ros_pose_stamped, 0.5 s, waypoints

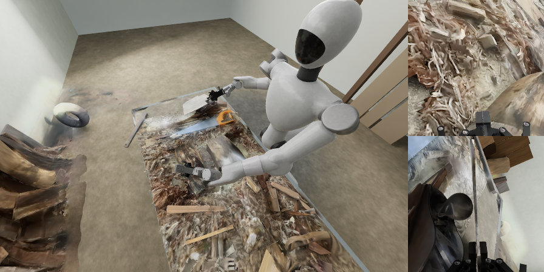R 257 -515 139, 96 3 -28, 27 -43 86, 3. L 612 -37 39, 51 -65 -56, -45 -76 47, 0. Camera 648 455 954, -22 -59 -78, -94 34 1
right_pose: {position: {x: 0.2568, y: -0.5151, z: 0.1393}, orientation: {x: 0.672, y: 0.435, z: 0.515, w: 0.309}}
right_gripper: {position: 0.0034}
left_pose: {position: {x: 0.6125, y: -0.0374, z: 0.0392}, orientation: {x: 0.874, y: -0.131, z: 0.341, w: 0.322}}
left_gripper: {position: 0.0000}

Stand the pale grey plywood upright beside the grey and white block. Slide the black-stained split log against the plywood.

right_gripper: {position: 0.0000}
left_pose: {position: {x: 0.5857, y: -0.0445, z: 0.0332}, orientation: {x: 0.868, y: -0.145, z: 0.313, w: 0.358}}
